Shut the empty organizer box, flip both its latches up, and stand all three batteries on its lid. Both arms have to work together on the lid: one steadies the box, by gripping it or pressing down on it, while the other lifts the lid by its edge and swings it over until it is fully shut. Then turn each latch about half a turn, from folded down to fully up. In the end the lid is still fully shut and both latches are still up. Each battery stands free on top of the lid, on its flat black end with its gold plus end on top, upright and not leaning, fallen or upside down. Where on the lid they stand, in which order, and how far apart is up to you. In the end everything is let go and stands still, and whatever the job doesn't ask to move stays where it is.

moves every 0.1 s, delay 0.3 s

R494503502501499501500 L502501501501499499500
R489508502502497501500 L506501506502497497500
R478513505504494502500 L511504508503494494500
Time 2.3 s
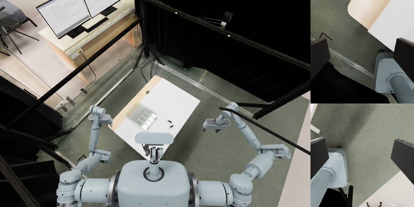C563 R607771330503600499600497496088e668727283 L396795348499600497600501499088e392772284

R470517508505493503500 L514505510504492493500
R458522512508490505500 L519508512506489491500
R449526514510487506500e484518504 L523509515507488489500
R444529514511486506500e482519504 L524510514507487487500
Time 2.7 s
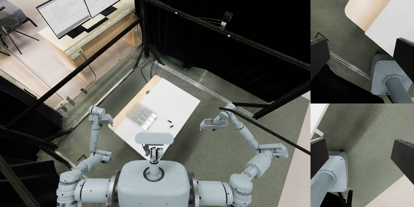C563 R598774334499600506600501503088e665730284 L399797350505600500600495506088e395774282

R443530516511486506500 L525511515507486487500
R442530515511486506500 L525511515507486487500
R442530515511486506500 L525511515507486487500
R442531514511486506500 L525511514506486487500e514508478
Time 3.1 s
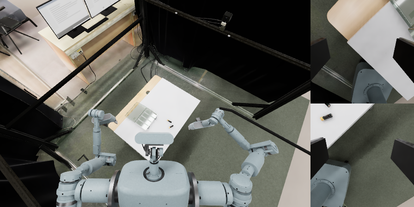C563 R575784343487596524597507524088e658739286 L409802355521597512594477524088e403777276

R442531514511487506500 L525511514506486487500e509508475
R442532514511486506500e478520497 L524512514507486488500
R442532514511486506500e478518497 L524512514507486488500
R444532515511486506500 L524511514506486488500e513506471
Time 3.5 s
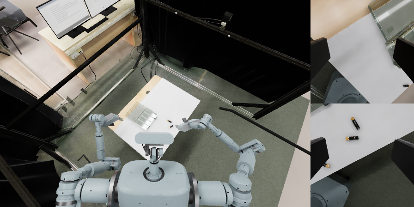C563 R550794352471588538588509546088e648749285 L419807361534590527582458539088e412780267

R443532514511486506500 L524511514506486487500e506506470
R445532513510487505500 L522512512506487488500
R446532512510487505500 L522511512506487489500
R455527510508489505500 L519508511505488490500e505503475
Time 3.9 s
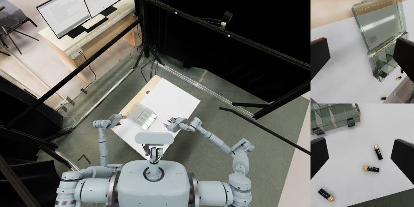C563 R524805361454576546576506565088e638757285 L430812367542580543563440549088e418782256

R464524507506492503500 L516507509504490491500e492504477
R475518504504495502500 L509506505503494495500
R483514501502496501500 L506503504502496497500
R493510499 L502500504502498498500e489502496
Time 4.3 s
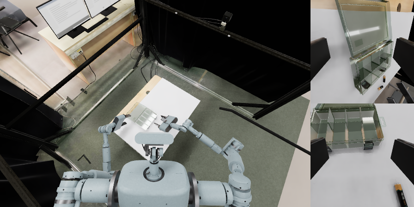C563 R505814368441565548564501577088e628762285 L438816371545570556545428553088e421783246

R499508497 L500498503e486503498
R501506496 L497499502
R501506497 L499498504
R501506497 L499497504
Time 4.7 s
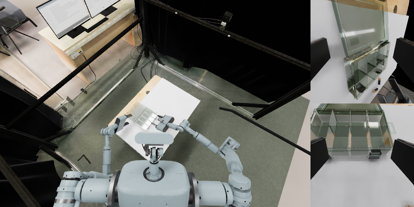C563 R501816369439563548561500579088e624763286 L440817372546567558541426553088e419784242

R502506496 L499497503
R501504498 L499498502
R500502499
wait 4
R495501500500499500460
R490502500500499500460 L501501500501499498500
R481504501500498500460 L502501500503498496500e477503486
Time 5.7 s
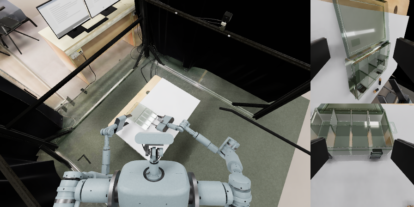C563 R501817369439563548561500579088e623763286 L440817372545567559541426553088e417784241

R475506502500497500477 L502502499505499495500e470504482
R477509503500498500490 L501504496505499496500
R482511504 L501503497505498495500
R487513505 L502503498505498494500e481501483
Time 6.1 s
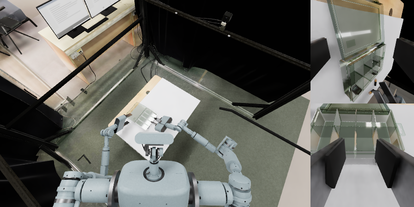C563 R494819369438564545559500581034e619763288 L441816373548562563536421550088e413784238

R490513505 L502504498505498494500e476500484
R492511505 L502505497505499494500
R493509504 L502503497505499494500
R495506503 L502504498504499496500
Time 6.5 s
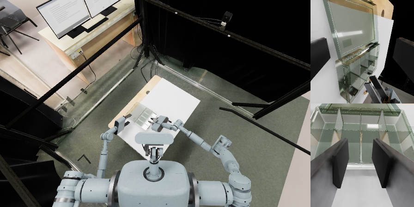C563 R488825371437564545558500581032e612764289 L441817373550552569527414544088e407785232

R496504502 L502505500503499497500
R498502501500500500469 L502506502
R499501500500500500469 L503507502e491500501
R500501500500500500486 L503507503e491500502
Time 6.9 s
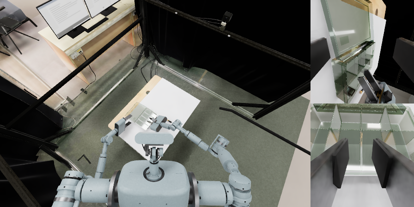C563 R486827373437563545558500581031e609764290 L443818373553543573519410539088e403784228

L503507502
L502505502
L501503502
hold
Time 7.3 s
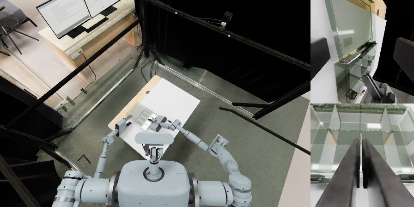C563 R485827373437563545558500581002e608764290 L444821373553543573519410539088e401784228

hold
hold
hold
L501501500
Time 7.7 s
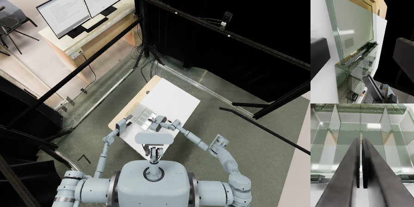C563 R485827373437563545558500581002e608764290 L444822374553543573519410539088e401785229

L503501501
L505502503
L506503504
L506502505
L506501506
L504499508
L503499508e494500507
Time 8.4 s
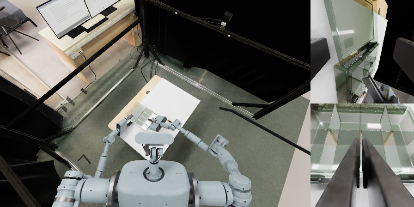C563 R485827373437563545558500581002e608764290 L446823375553543573519410539088e402785230

L500499509e491500508
L497498509
L492496510
L489496511501500501500
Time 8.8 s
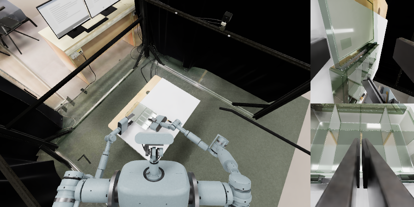C563 R486827373437563546559500581002e608764290 L447824378553543573519410540088e402785233

L487493512
L486490512501501502500
L486485513501501503500
L487481512501501504500
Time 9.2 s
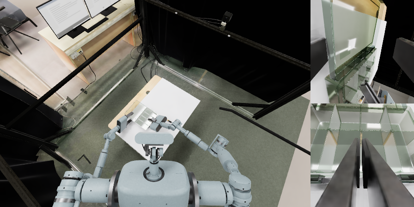C563 R486827373437563546559500581002e608764290 L444822382553543573520410539088e398785237

L491475509500501503500
L494472506499501502500
L501471501
L507470498500500502500
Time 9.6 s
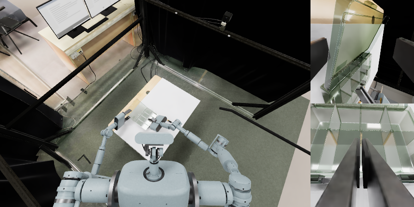C563 R486827373437563546559500581002e608764290 L439814386552546572525411538088e396785242

L514474493499500502500
L519476491
L523481489499500500500
L526485488498500501500
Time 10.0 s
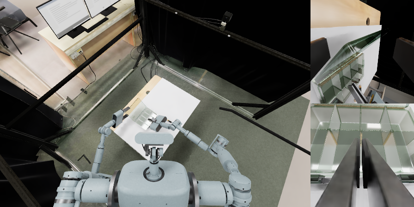C563 R486827373437563545559500581002e608764290 L440803386550548572528412539088e399785244

L529490490
L531494491e512500495
L531501494e506500496
L531505496
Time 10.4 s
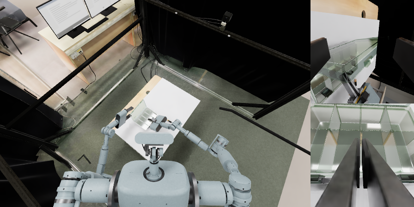C563 R486827373437563545559500581002e608764290 L451796382550550571529413540088e407785243

L529510498500501501500
L529511500e500500502
L524512501500501501500e490501504
L519513500501502502500
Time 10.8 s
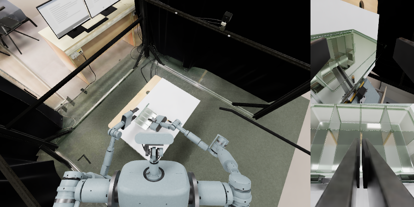C563 R486827373437563545559500581002e608764290 L463797380550550571530413540088e412785242

L513510500
L509509500
L506506500e486501504
L504504499e481501506
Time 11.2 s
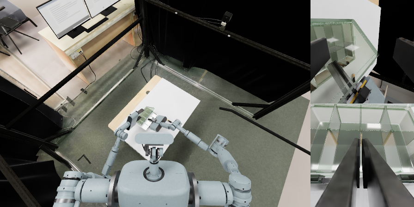C563 R486827373437563545559500581002e608764290 L471802380550550571531413539088e411785242

R500500500500500500529 L501503499
R500500500500500500529
R503497498500500500515
R506494496 Le488500504
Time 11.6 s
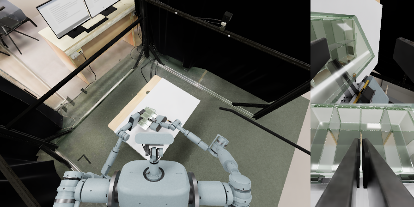C563 R486827373437563545559500581015e609764290 L473804379550550570531413539088e408785243

R511488493 Le486500505
R515484491
R522486492501500501500
R527490494
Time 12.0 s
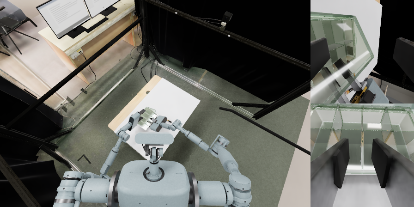C563 R487825371437564545558500581030e612764289 L473804379550550570531413539088e406785243

R532500499501500502517
R533507504502500503517 Le489500504
R530515510502500503505 Le489500505
R526520514502500503500
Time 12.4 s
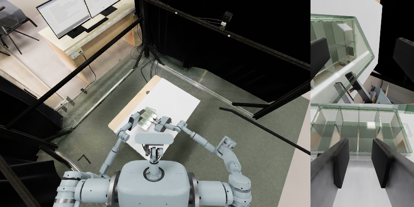C563 R497819368435561546558500582042e622762287 L473804379551550570531413539088e405785244

R518516512
R511511509501501501500
R504505505
R502502501
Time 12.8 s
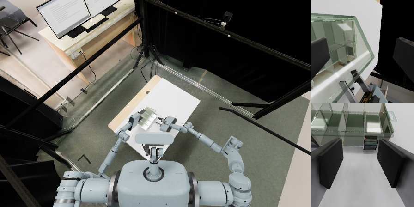C563 R509828372433558547558500581047e630760286 L473804379551550570531413539088e403785245

hold
hold
hold
R498501502
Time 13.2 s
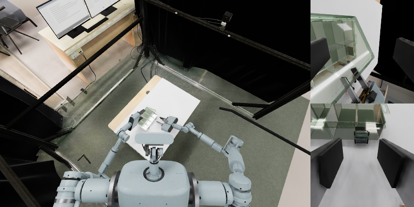C563 R509828373433556548558500581047e631759287 L473804379551550570531413539088e403785245

R497503503
R494506505500501500500
R491509507
R489508507
R490506507500501500500
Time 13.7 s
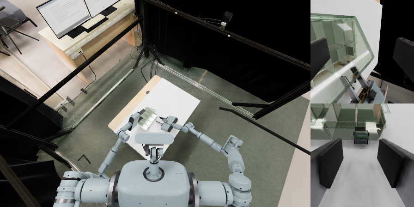C563 R508830374433557548559500581047e629759288 L473804379551550570531413539088e402785245

R491503506
R492502505 Le494500503
R495501504 Le493500503
R497500502
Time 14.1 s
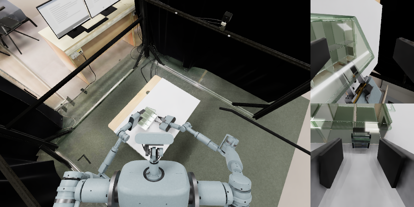C563 R504832377434556549560500580047e624760289 L473804379551550570531413539088e402785245

R498500500500500500472 L501501500
R499500500500500500472 L502503499
R500500500500500500487 L505506499
R500500500500500500494 L506508499
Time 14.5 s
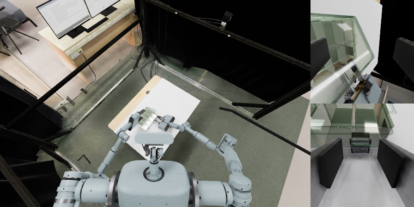C563 R503833379434556549560500580032e622760290 L473804379550550570531413539088e401785245

R500500500500500500494 L507510499
R500500500500500500495 L507511500
R500500500500500500505 L506509500
L505508499
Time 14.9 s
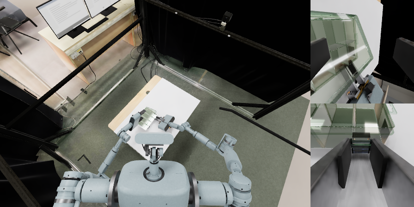C563 R503833379434556549560500580025e622760290 L475807379550550571531413539088e402785245

L502508499
L500507498e493500501
L499506498e492500501
L499506498
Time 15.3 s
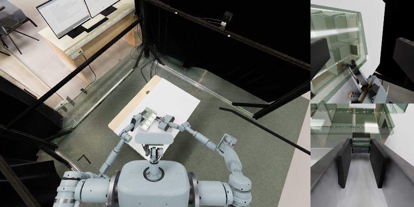C563 R503833379434556549560500580025e622760290 L477811379550550571531413539088e403785244

L499505497
L498505497
L499504498
L499503499
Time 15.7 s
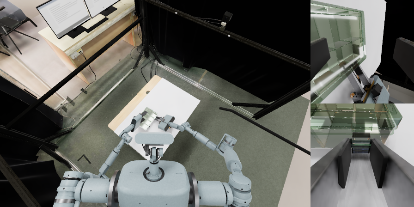C563 R503833379434556549560500580025e622760290 L477812378551550571531413539088e402785244

hold
hold
hold
hold
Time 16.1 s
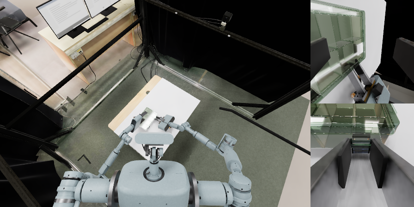C563 R503833379434556549560500580025e622760290 L477813378551549571531413538088e402785243

R500499500498500497500
R501499500496500494500
R501498500493500489500 L500501500
R501497499490500485500 L500502500
R501495500488500483500
R501494500488500482500
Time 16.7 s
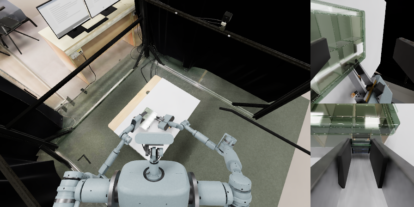C563 R503833378440566545560500580025e619759294 L477813378551549571531413538088e401785243

R501494500488500482500
R500495500487500482500
R500495500487500482500
R500495500488500482500
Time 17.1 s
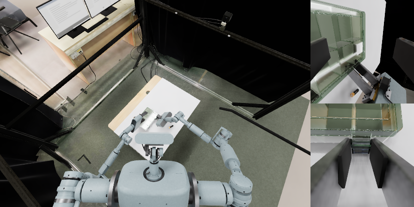C563 R505832377460587530560500580025e606751304 L478813378551549571530413538087e401785243

R499496500490499485500
R499498500492499488500
R498499500495499493500
R498499500498500497500
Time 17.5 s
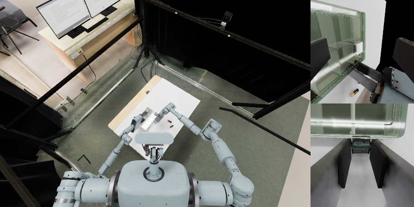C563 R505831376484598512560500580025e588741313 L478813378551549571530413538087e401785243

R499500500500500499522
R500501500500500500522
R501501500503500504510
R500500500506500508500
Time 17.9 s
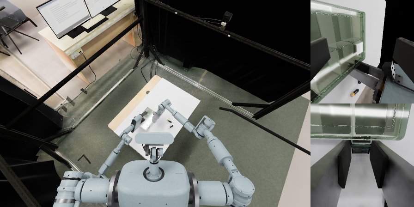C563 R506831377491599508560499580038e580737315 L478813378551549571530413538087e401785243

R503502498510500515500
R504502498515500522500
R506504497517500524500
R506506497517500524500
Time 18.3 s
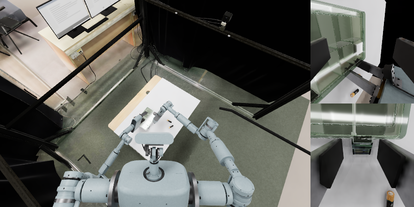C563 R504831377478596518559499580047e592743311 L477813378551549571531413538087e401785243

R503507498515500523500
R502508499514500521500
R499507501511501516500
R498507502507501511500
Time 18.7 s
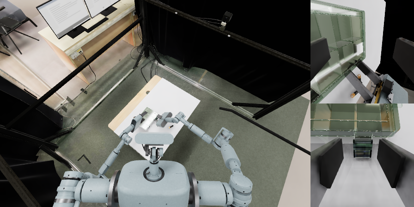C563 R505831378446574541559499580047e616756298 L477813378551549571531413538087e401785243

R497505502504500506500
R498504501
R498501500500500500472
R499500500500500500472
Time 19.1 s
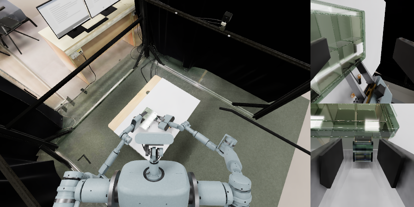C563 R503832378434557549560500580047e622761290 L477813378551549571531413538087e401785243

R500500500498500498487
R501500500496500495494
R501498500493500491494
R501497499491500487494
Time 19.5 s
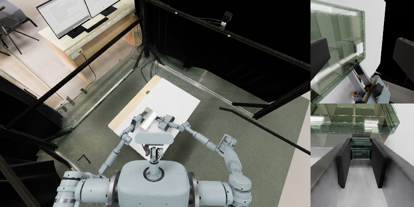C563 R503833379435558549560499580025e621760291 L477813378551549571531413538087e401785243

R501496500490500485505
R501495500489500484500
R500495500489500483500
R500495500489500483500
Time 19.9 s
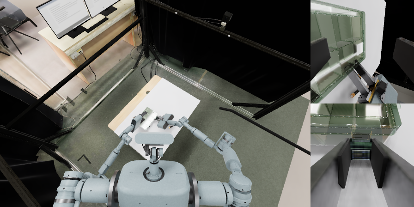C563 R504832378447575540560500580025e615757297 L477813378551549571530413538087e401785243

R500495501489500484500
R499496501489500484500
R499497499489499484500
R500496499489499484500
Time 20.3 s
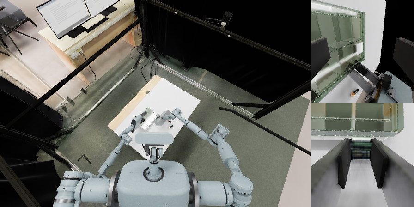C563 R505832377468592524560500580025e601748308 L478813378551549571530413538087e401785243

R499497500491500487500
R498498500493499490500
R498500499496499494500
hold
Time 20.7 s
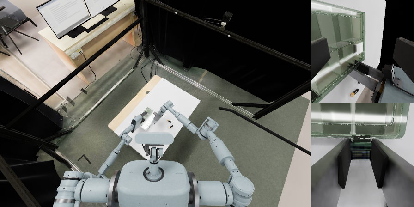C563 R506831376489599508560500580025e582738314 L478813378551549571530413538087e401785243

R500500499500500499522
R501501500500500500522
R502501499502500503510
R504501497504500506500
